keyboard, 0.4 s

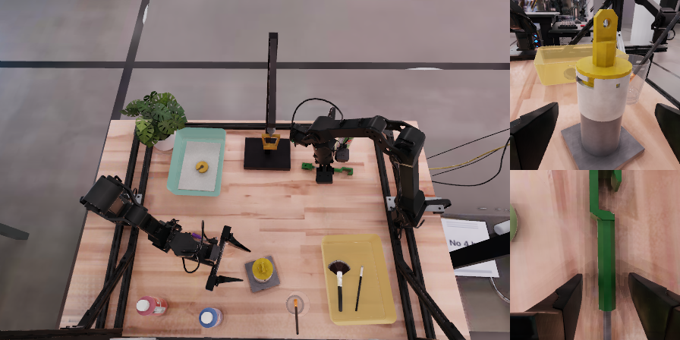R 247 1009 481, 29 96 -4, -13 -1 -99, 36. L -45 920 132, 95 18 -25, -25 0 -97, 79. Camera 1025, -1 90 43, 100 1 0

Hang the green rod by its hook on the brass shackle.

R> x36
